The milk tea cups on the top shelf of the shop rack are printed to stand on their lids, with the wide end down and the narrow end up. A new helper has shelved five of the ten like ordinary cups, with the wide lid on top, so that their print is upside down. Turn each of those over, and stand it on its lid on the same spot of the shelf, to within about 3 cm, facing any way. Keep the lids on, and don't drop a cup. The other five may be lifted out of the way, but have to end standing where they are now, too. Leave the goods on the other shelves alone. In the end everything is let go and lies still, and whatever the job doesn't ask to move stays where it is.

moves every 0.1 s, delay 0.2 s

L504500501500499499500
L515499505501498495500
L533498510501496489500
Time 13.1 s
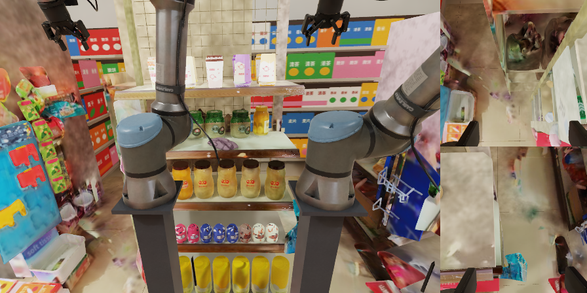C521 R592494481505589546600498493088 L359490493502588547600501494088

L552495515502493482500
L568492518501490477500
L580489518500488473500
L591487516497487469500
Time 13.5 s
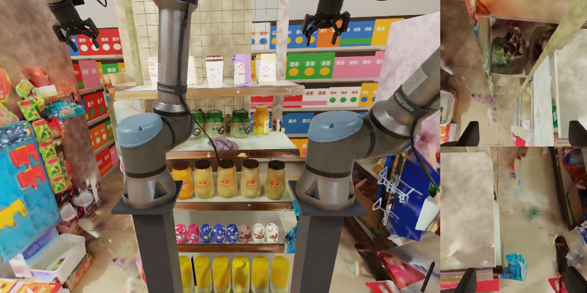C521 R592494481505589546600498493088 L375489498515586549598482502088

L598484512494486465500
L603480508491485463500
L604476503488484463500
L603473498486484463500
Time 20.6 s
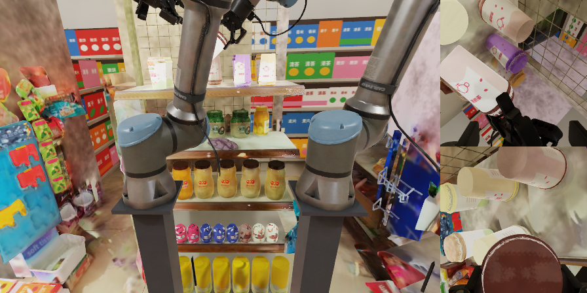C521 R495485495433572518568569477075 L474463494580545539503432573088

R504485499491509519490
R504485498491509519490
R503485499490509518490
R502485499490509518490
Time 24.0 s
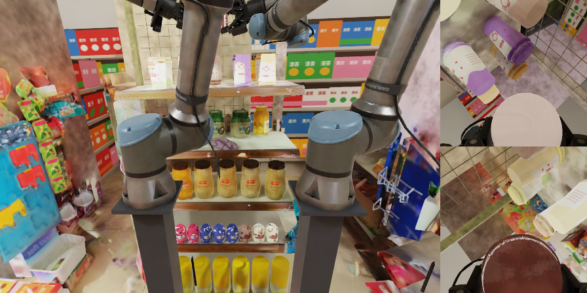C521 R498469495407523530500579438075 L486470495585538535499433574061

R505500500500500500513
R510500501500501500509
R516500501 L496501500
R517500501 L492502500
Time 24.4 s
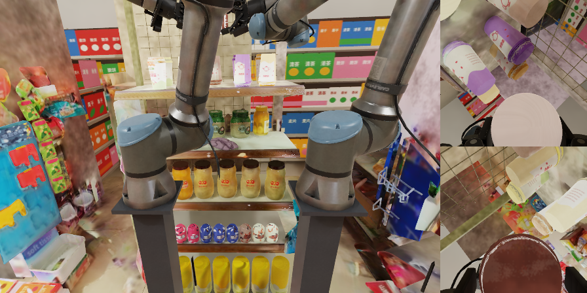C521 R499469495407523529500578438088 L486469495585538535499433574061

R517500500 L493507500503503507490
R517500500 L497512501506506514490
R517500500 L502516501508508519490
R517500501 L502516500508508519490
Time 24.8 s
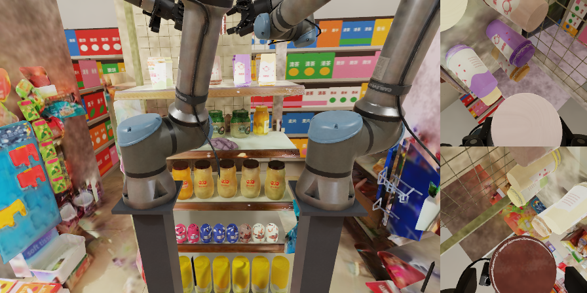C521 R505469495407523529500578438087 L484472495583544534507431572061

R516501503 L503516500508508519490
R516502505 L503515500508508519490
R516503507500501499500 L505516500508508519490
R516502507 L505515500508508519490
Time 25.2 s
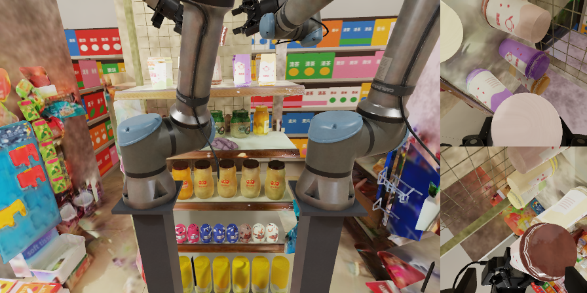C521 R510469495407523529500578438087 L485477495576557531527429564061

R515502507 L505515501508508520490
R515501507 L505515501508508519490
R515502507499501499500 L506515501508508519490
R516502507 L506515501507508519490
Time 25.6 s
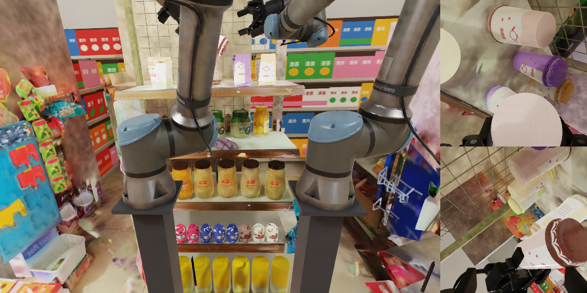C521 R515470497408524530500578438087 L487482496563571531550432554061

R516502507 L506514501508507519490
R516502507500501500500 L505514501508507519490
R515502507 L505514501508508519490
R515502507500502499500 L505513501508508519490
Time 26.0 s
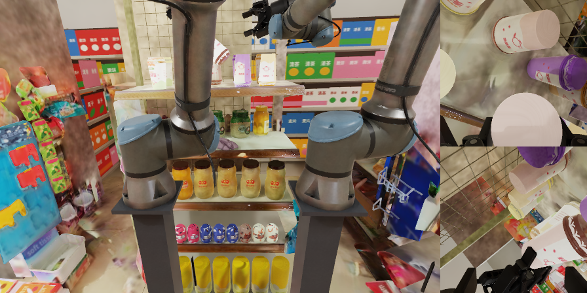C521 R521471500408525531500578437087 L489487496548582533570442542061

R515502507 L505514502508508519490
R516502507 L505515502508508519490
R516502507 L505514502508508519490
R516502508499501500500 L504515501508508519490
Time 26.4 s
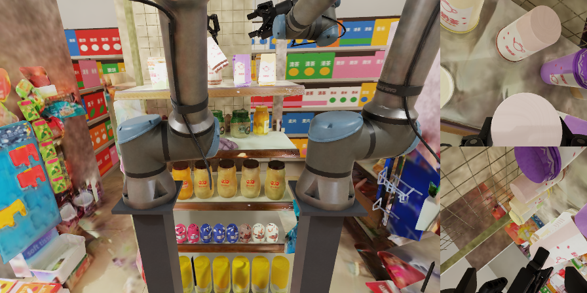C521 R526472502409526532500577437087 L491493496529588538587460527061

R515502507 L503514501508508519490
R515502507499501499500 L503515501508508520490
R515503507 L503515502508508519490
R515502507500501499500 L502515502508508519490
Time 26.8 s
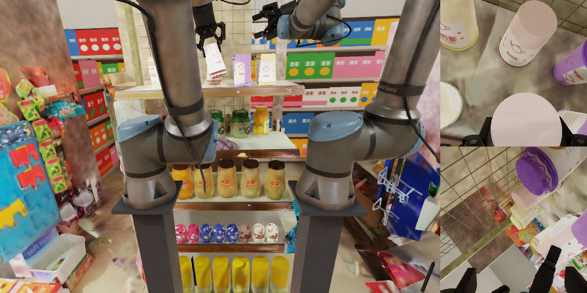C521 R531473504409526533499577436087 L492497496514589544596477516061

R515502507 L501515502506506514490
R514502506500502500500 L501515501504504511490
R513502506 L500512501501501505490
R512501506499501499500 L500509500
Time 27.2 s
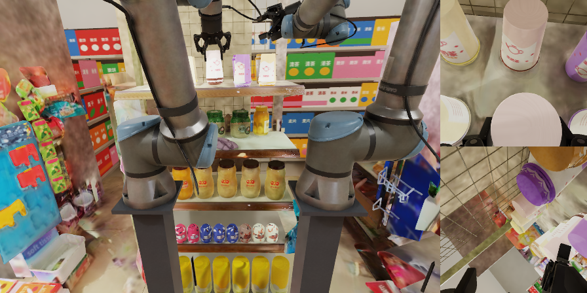C521 R537474507410527534499577436087 L493503497498586552600498506061

R512502506 L499506501
R512501506499501499500 L500505500
R512502505 L500503501501500500527
R511501505 L500502501500500500527
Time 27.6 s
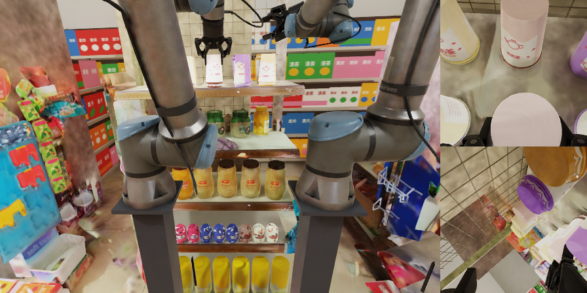C521 R541475508411529534500576435087 L493506497497586552600500506061

R510501505500501500500 L500500501500500500527
R510501504 L500498500500500500522
R510498504500502499500 L499492500500500500508
R510494504 L499486500
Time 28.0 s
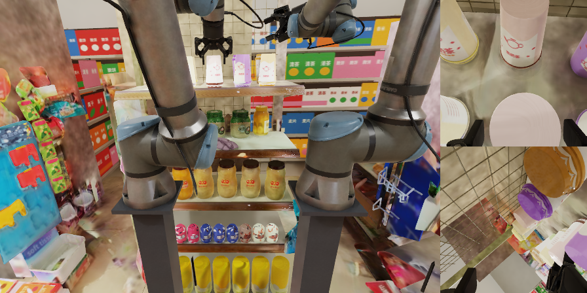C521 R544476510411529535499576435087 L493506497497586552600500506088

R509490505 L500483500
R509490504499501499500 L500483501
R508490504 L500483501
R508491503 L499483501
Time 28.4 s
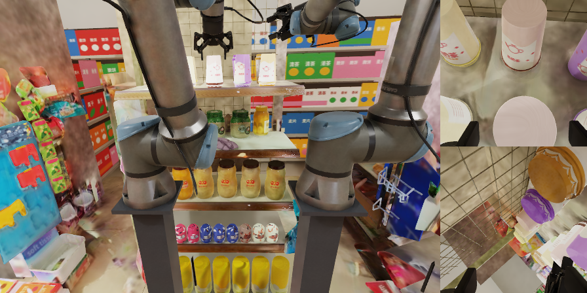C521 R547473511412530536499576435087 L493501497497586551600500506088

R508490504 L499483500
R508491503500501500500 L499483500
R505494503 L500489501
R503497501 L500495501
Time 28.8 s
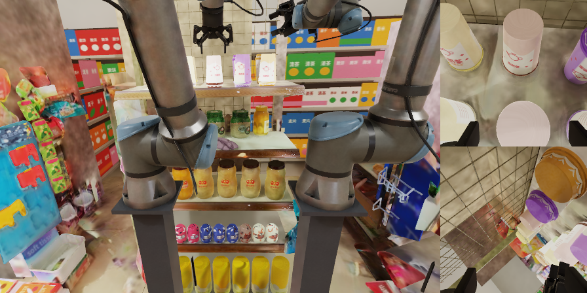C521 R550470512412531537499575434087 L493495497497586551600500506088

R501498501
hold
hold
hold
hold
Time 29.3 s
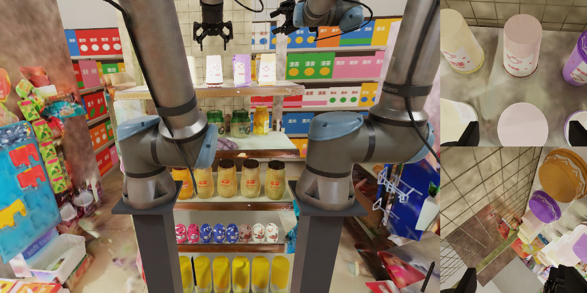C521 R550470513413531537498575434087 L493494497497586551600500506088

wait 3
R522500509500504499500
R565500523501510497500
R584500527502512496500
R557500517502508498500
R517500504
